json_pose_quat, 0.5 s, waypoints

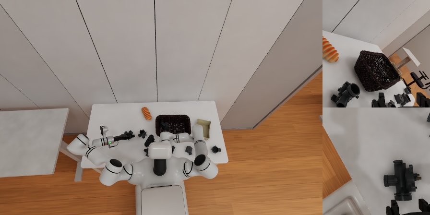R 215 29 60, 4 24 -97, 86 -51 -9, 46. L 315 195 212, 32 -89 -33, -54 -46 71, 62. Camera -190 -2 1444, 51 -3 -86, -5 -100 0
{"right": {"position": [0.215, 0.029, 0.060], "rotation": [0.095, -0.864, -0.488, -0.076], "gripper": 0.046}, "left": {"position": [0.315, 0.195, 0.212], "rotation": [0.498, 0.801, -0.150, 0.296], "gripper": 0.062}}

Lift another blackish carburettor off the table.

{"right": {"position": [0.214, 0.037, 0.030], "rotation": [0.094, -0.865, -0.487, -0.069]}, "left": {"rotation": [0.498, 0.801, -0.151, 0.295]}}
